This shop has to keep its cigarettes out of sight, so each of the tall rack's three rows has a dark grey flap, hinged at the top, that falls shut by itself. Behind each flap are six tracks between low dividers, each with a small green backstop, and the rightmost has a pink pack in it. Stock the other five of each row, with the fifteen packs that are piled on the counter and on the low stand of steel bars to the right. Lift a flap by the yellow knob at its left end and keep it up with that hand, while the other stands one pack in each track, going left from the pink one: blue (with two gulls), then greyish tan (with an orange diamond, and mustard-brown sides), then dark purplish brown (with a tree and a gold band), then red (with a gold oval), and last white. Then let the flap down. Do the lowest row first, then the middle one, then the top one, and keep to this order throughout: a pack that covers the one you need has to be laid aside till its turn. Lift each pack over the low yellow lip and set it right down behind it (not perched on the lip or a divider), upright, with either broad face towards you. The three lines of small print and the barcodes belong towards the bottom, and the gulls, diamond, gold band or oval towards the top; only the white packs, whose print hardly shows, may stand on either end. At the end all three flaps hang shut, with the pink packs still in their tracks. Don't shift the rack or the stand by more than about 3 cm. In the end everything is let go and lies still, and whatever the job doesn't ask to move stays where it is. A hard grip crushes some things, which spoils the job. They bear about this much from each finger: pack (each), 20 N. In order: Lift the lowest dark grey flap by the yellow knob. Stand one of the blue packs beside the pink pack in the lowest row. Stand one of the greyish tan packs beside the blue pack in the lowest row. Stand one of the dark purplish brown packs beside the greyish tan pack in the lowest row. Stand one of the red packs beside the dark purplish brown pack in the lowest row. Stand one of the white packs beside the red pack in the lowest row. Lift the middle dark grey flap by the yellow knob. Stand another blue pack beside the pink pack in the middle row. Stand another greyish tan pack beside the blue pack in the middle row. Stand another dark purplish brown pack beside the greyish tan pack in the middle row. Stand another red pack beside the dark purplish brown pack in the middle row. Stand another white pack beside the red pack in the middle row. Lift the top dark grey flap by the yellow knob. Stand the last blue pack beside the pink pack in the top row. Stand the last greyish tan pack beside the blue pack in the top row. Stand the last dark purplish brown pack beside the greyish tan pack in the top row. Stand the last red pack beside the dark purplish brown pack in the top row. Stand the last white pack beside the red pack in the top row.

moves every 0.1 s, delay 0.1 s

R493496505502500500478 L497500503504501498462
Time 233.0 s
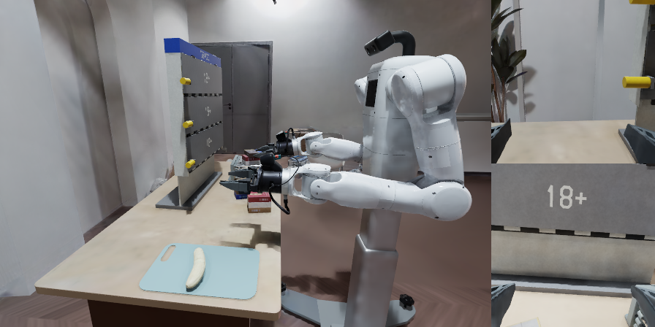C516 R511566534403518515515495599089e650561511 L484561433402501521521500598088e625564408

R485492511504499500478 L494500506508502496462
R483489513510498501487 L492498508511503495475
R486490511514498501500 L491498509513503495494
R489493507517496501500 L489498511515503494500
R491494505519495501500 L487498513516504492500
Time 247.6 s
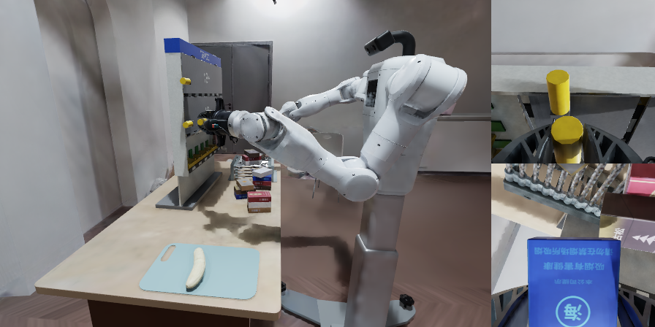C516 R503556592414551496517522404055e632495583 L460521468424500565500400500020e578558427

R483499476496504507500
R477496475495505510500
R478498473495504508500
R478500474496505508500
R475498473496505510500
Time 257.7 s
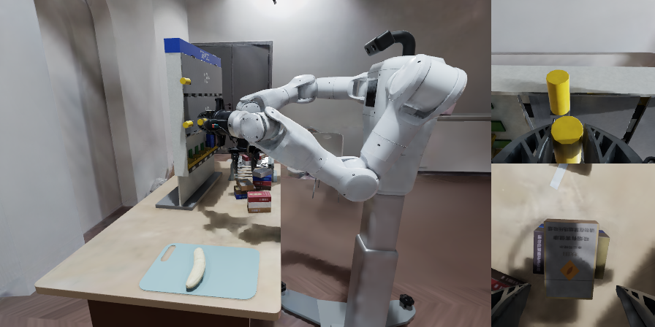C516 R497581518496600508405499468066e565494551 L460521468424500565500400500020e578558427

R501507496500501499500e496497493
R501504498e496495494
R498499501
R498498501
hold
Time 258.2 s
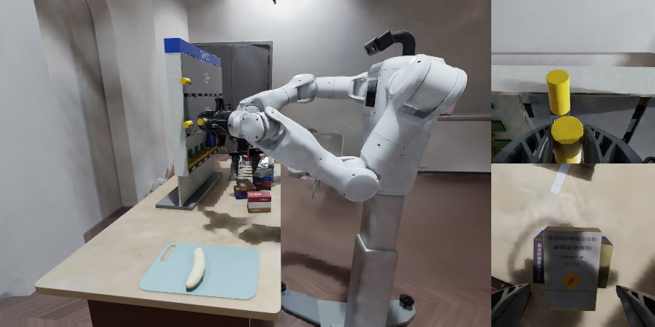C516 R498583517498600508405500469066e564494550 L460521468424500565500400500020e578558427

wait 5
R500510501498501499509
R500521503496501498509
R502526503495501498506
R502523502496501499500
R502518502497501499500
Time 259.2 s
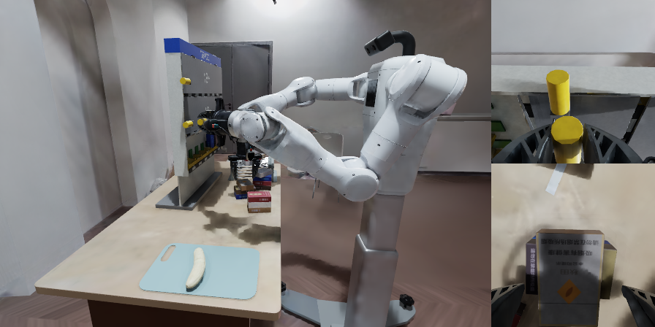C516 R498590517499600503405500470075e564497550 L460521468424500564500400500020e578558427

R501514502498501498500
R501508501
R501507499
R501508499
R501509499
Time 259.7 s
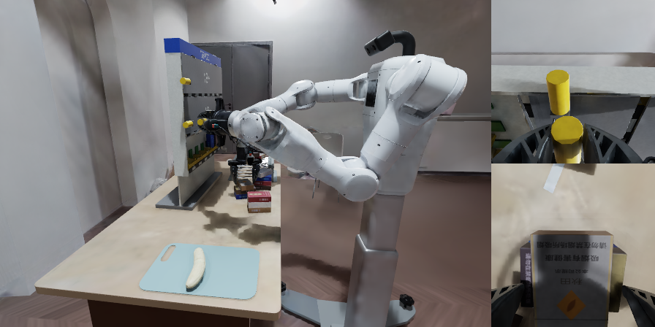C516 R498595518500600501404500471075e564501549 L460521468424500564500400500020e578558427

R501508500
R501509500
R500508500
R501505500
R501502500
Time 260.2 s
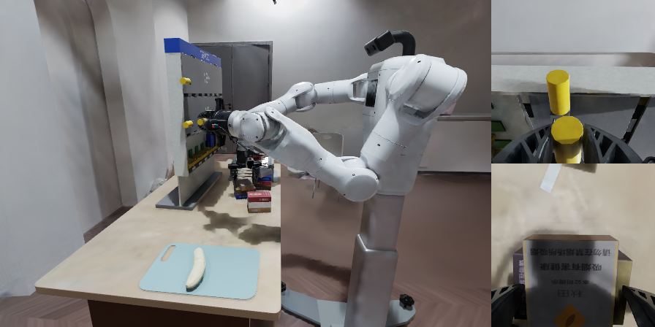C516 R498599518500600501404500471075e564503548 L460521468424500564500400500020e578558427

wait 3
R501501500500500500494
R500501500500500500494
R500501501500500500488
R500500501500500500488
R500500500500500500488
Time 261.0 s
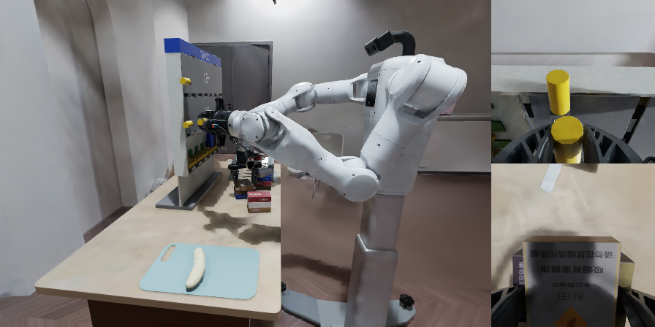C516 R498599518500600501404500471064e564503548 L460521468424500564500400500020e578558427

R500500500500500500488
R500500500500500500488
R500500500500500500488
R499490501500500501494
R498479502500499501494
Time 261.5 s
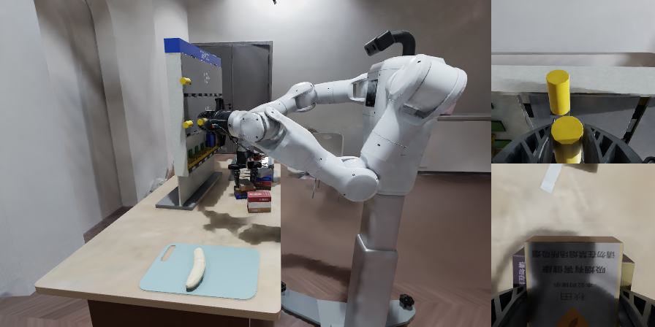C516 R498599518500600501404500471055e564503548 L460521468424500564500400500020e578558427

R495476505502495505494
R492478507504491509504
R492480509506489511500
R491479511508488512500
R489476512508487512500
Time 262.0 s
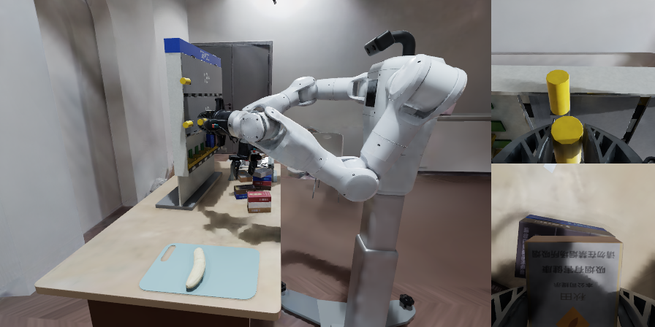C516 R495589521487599507410491458055e567496554 L460521468424500564500400500020e578558427

R488473513508487513500
R486471515508488514500
R486471516509488513500
R485470517509489513500
R485470517509489514500e515491514
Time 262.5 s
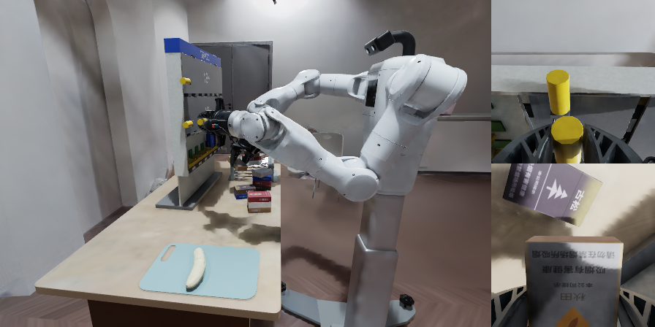C516 R488576529461591516426480436055e573488561 L460521468424500564500400500020e578558427

R485471517510490514500e515494514
R486473516510490513500
R486475514510491514500
R486478515510491514500
R488481512510491514500
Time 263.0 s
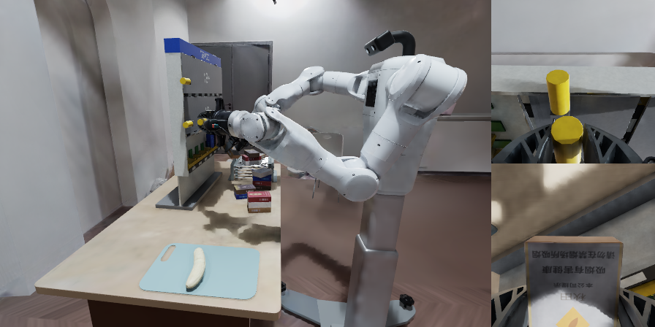C516 R479562537436574522445477419055e580484566 L460521468424500564500400500020e578558427

R488483513510492515500
R489487510510493514500
R490490510510494514500
R491491507511493515500
R493495507511494514500
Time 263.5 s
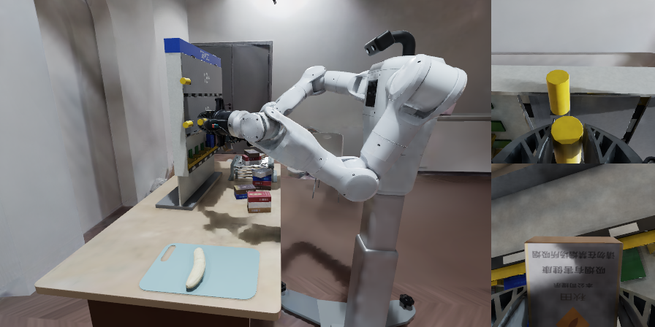C516 R472553542415548523464481409055e583485569 L460521468424500564500400500020e578558427

R494498506510494514500
R493499504511494515500e496514498
R494501504511495514500
R495503503510496514500
R496502503509497513500
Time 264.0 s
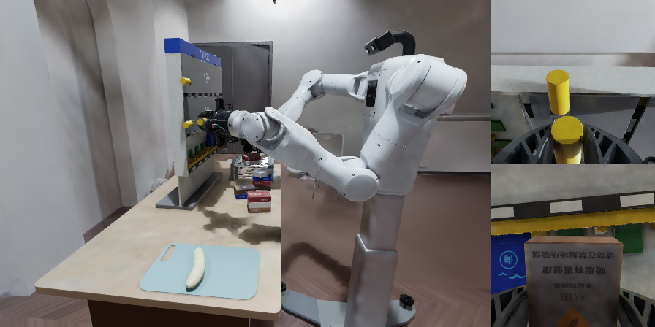C516 R469550545404517520478492403055e581490568 L460521468424500564500400500020e578558427

R496504502509497511500
R494503502505498507500
R493503502502499503500e501515501
R493500501e504514503
R494500504501501502500
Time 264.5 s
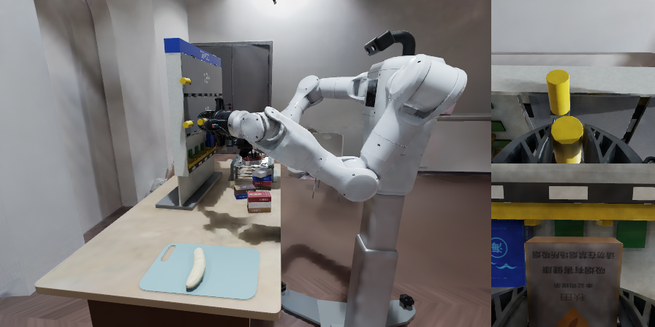C516 R466550545401502516484499401055e577496565 L460521468424500564500400500020e578558427

R494500503
R496500500
R498499499e502504501
R499499499e502503502
hold
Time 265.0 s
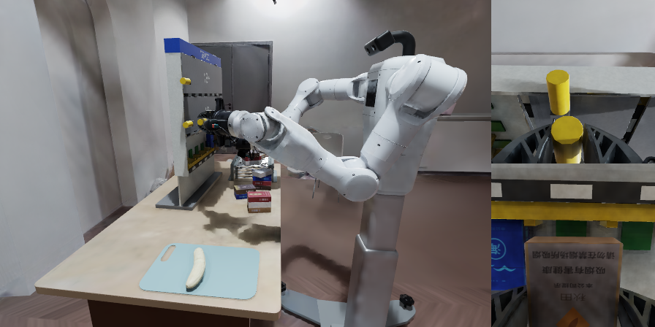C516 R464550546401500517483501401055e578498565 L460521468424500564500400500020e578558427

hold
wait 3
R493499501
R486500503
R480500502
R478501502
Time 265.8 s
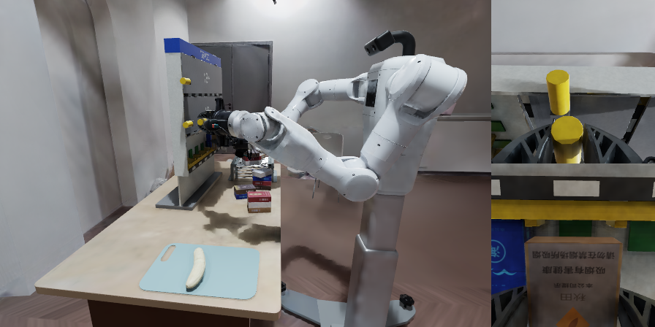C516 R460550547402500517483500402055e577500564 L460521468424500564500400500020e578558427

R479500501e495512493
R480500501e496512493
R485502502
R488502500
R492503499
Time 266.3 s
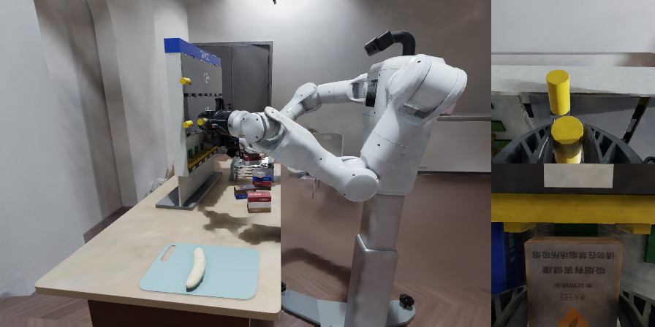C516 R451550549402500517483500402055e574504561 L460521468424500564500400500020e578558427

R494504498
R497507498
R499510498
R500507498
R500506498
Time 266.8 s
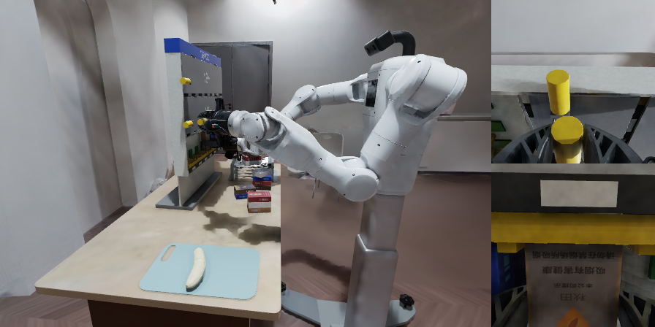C516 R449553549402500517483500402055e572506559 L460521468424500564500400500020e578558427

R500506498
R500509497
R500506497
R499505497
R499505498
